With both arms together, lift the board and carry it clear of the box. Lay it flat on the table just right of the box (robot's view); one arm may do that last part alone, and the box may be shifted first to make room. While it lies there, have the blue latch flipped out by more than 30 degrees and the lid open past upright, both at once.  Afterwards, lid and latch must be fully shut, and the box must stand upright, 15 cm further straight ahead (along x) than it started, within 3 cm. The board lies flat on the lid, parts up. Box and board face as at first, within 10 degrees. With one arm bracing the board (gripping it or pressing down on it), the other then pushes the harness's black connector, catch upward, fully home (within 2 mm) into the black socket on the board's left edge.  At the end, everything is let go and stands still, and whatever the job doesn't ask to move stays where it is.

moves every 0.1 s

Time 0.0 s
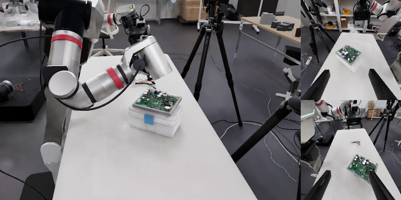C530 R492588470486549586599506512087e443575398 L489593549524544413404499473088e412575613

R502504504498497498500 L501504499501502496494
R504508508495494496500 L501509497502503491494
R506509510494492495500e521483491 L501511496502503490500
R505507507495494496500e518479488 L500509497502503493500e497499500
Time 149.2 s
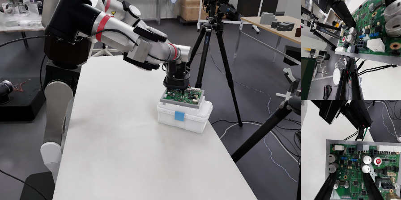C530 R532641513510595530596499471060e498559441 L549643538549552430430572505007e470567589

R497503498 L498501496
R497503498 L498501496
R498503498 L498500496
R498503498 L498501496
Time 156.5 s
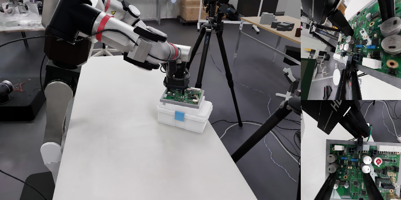C530 R532641513509595529596500471060e498559442 L546643533549552430430572505007e470566590

R498503501 L494499487498502501494
R498503501 L494499487498503501494
R498503501 L494499487498503501494
R498503500 L495499489498502500494
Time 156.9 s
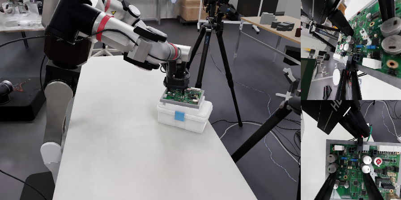C530 R532641513509595529596500471060e498559442 L546643533549552430430572505007e470566590

R498503500 L496500491
R498503500 L497500492
R498503500 L497500492499501501494
R498503500 L498500494
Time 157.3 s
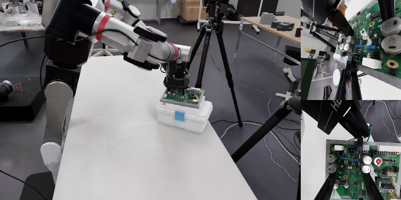C530 R532641513509595529596500471060e498559442 L546643533549552430430572504007e469567590

R498503499 L498501495
R498503499 L498501496500501500494
R497503499 L499501497
R497503499 L499501497
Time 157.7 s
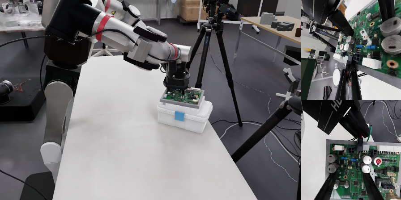C530 R532641513510595529596500471060e498559442 L546643533549552430430572504007e469567590

R497503499 L500501498501500500494
R498503499 L500501499
R497503499 L500502500
R497503499 L500502501501499500494
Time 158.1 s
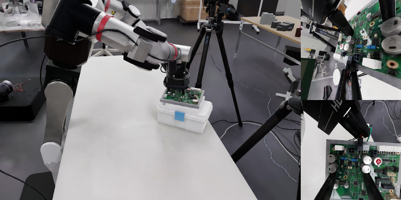C530 R532641513510595530596499471060e498559442 L547643533549552430430572505007e470567590

R497503498 L501502502
R497503498 L501502503
R497503498 L501502503
R497503498 L502502503
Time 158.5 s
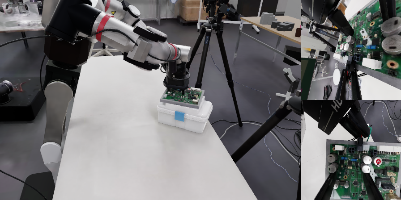C530 R532641513510595530596499471060e498559442 L547643533549552430431572505007e469567590

R497503498 L502502504
R497503498 L502502505502498500494
R497503498 L502502505
R497503498 L502502505
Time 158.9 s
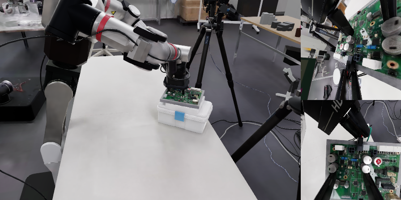C530 R532641513510595530596499471060e498559442 L547643533550553431430572505007e469566590

R497503498 L502502505
R497503498 L502502505
R497503498 L502502505
R497503498 L502502504
R497503498 L502502504
R497503498 L502502504
R497503498 L502502504
R497503498 L502502504
R497503498 L502502504
R497503498 L502502504
R497503498 L501502504
R497503498 L501502504
R497503498 L501502504
R497503498 L501502504
R497503498 L501502502
R497503498 L500501501500500500494
R497503498
R497503498 L499501500
R497503498 L499500498500501500494
R497503498 L499500498
R497503498 L499500498500501500514
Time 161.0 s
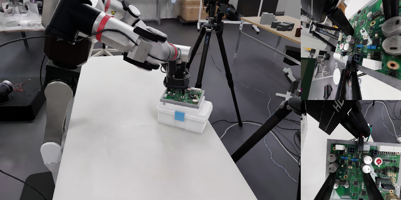C530 R532641513510595530596499471061e498559442 L547643533550553431431572505008e470566590

R497503498 L499500498
R497503498
R497503498 L499500498499500500490
R497503498 L499500498499500500489
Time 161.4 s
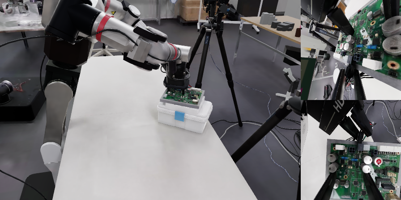C530 R532641513510595530596499471061e498559442 L547643533550553431431572505016e470567590

R497503498 L499500499500501500493
R497503498 L500500499500501500493
R497503498 L500500499500500500493
R497503498 L500500499500500500509
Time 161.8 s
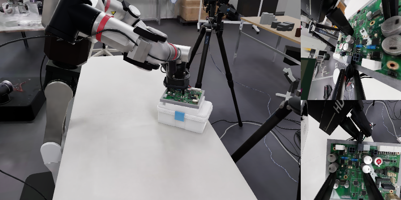C530 R532641513510595530596499471061e498559442 L547644533550553431431572505016e470567590

R497503498
R497503498
R497503498
R497503498
R497503498
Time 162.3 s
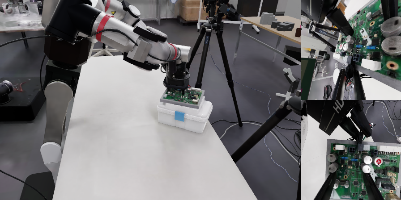C530 R532641513510595530596499471061e498559442 L547644533549553431431572505016e470567590

R497503498
R497503498
R497503498
R497503498
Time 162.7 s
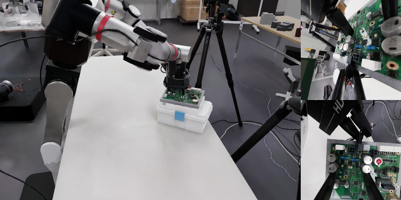C530 R532641513510595530596499471061e498559442 L547644533549553431431572505016e470567590

R497503498
R497503498
R497503498
R497503498
R497503498
R497503498
R497503498
R497503498
R497503498 L500500501500500500490
R497503498 L500500502
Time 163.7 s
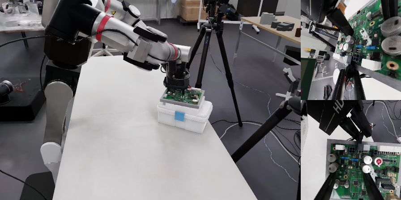C530 R532641513510595530596499471061e498559442 L547644533549553431431572505015e470567590

R497503498 L501500502
R497503498 L501500503
R497503498 L501500503
R497503498 L501500502
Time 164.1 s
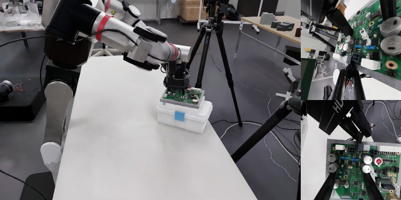C530 R532641513510595530596499471061e498559442 L547644533549552430430572505015e470567589

R497503498 L501500502
R497503498 L501500503
R497503498 L501500502
R497503498 L501500502
R497503498 L501500502
R497503498
R497503498
R497503498
R497503498
R497503498
R497503498
R497503498
R497503498
R497503498 L502499506
R497503498 L503498512
R497503498 L503498510
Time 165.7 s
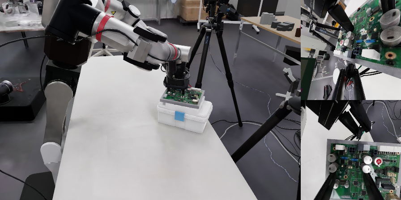C530 R532641513510595530596499471061e498559442 L548644536549553431430572505015e470566590

R497503498 L503498509
R497503498 L503498511
R497503498 L503498509
R497501498 L501498509
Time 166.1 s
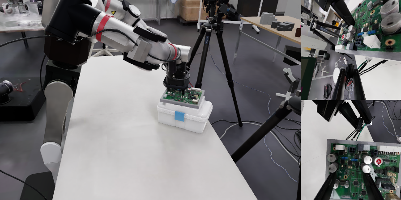C530 R532641513510595530596499471061e498559441 L549643540549553431430572505015e470566590

R497499498 L499497511
R498497497 L499497515
R499497498 L499499508
R501494499 L497499508
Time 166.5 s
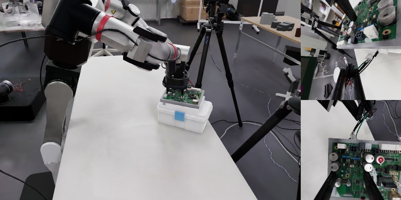C530 R530641512509595529596500471061e498558441 L548642545549553431431572505015e469565592

R501491499 L495498510
R502488500 L495497514
R503487500 L495497512
R503488501 L495497511
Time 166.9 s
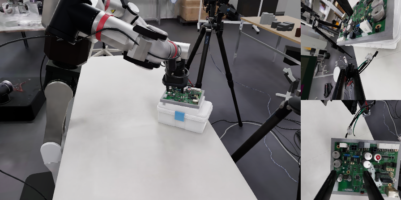C530 R530637512508595529596500471061e499557439 L547641550549553431430572505015e468564596

R503489501 L494497510
R502488501 L494497511
R502487500 L494497512
R502487501 L494497512
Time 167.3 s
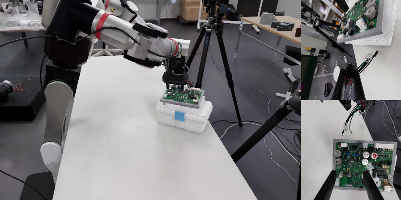C530 R530634511508595529596500471061e499555439 L544640555549553431430572505015e466562599

R503490501 L495497509
R504491501499496499500 L492499507502500502490
R504492501498493498500 L489501506504500505490
R505492503497492498500 L488502507506501506490
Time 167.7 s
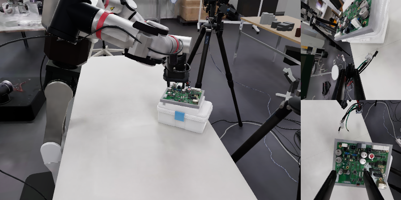C530 R531631511508596527597499477061e500553439 L541640559547558434427568508015e464559603

R502494503498495499500 L492500504504501503490
R503495503498494498500 L491501503505500503490e498491507
R504497502496491497500 L488504502507500506490
R505496504496490497500 L487503501507501506490
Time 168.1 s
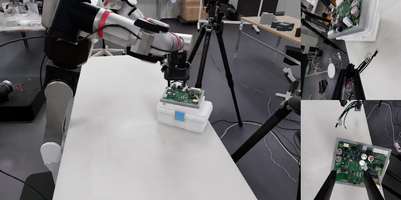C530 R532631512508597523599495488061e501552442 L536642561543567439422562513015e465553606

R504496503497493498500 L491502500505501504490
R504496503497493498500 L490503502506501505490
R504497503496491498500 L487504502507501506490
R504496504496490498500 L487503502508501506490
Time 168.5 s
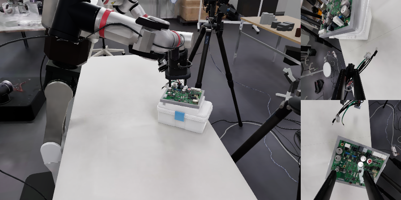C530 R533630512507598519600492501061e501551446 L532643562537575445418554519015e467547606

R503496503497493498500 L490503501506500504490
R504496503497493498505 L490502502506500504490e503491500
R505497503496491498505 L487504503507501506490e504489498
R505496504496490497500 L487503502507501506490
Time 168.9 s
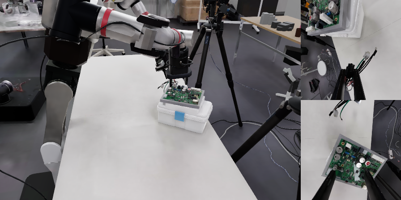C530 R534630513508599515599490514065e502550450 L527645564531583453414545523015e469542605

R503496503498493498500 L491502500505501504490
R504496502497493498500 L489503500505501505490
R505496502496491498500 L488504501507501506490
R504496504496490497500 L486505501508501506490
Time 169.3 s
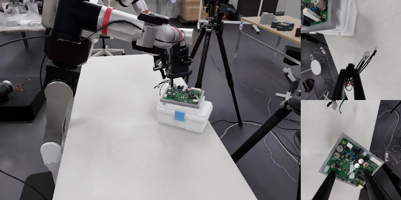C530 R535629514509599511596489526065e502549453 L522646565524589461410535527015e472538604

R503497503497493498500 L490503499505501504490
R504497503497493498500 L489503500505502505490
R505496503496491498500 L487504501507501506490
R505496504496490497500 L486504500508501506490
